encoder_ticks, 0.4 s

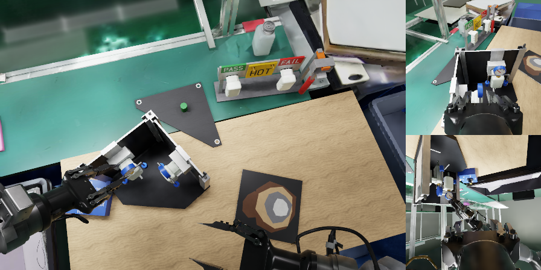R joints 26 30 -58 127 -99 13 23, 314 111 268, 0 97 -26, -100 0 0, 59. L joints 34 35 11 -124 -92 14 24, 407 320 179, 59 -41 -69, -59 -81 -3, 33. Camera 363 114 768, 28 7 -96, 23 -97 0
2342,2392,1392,3494,926,2198,2311,59,2437,2443,2178,633,996,2211,2321,33

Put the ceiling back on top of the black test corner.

2342,2392,1392,3494,926,2198,2311,60,2436,2480,2119,645,1042,2236,2377,34
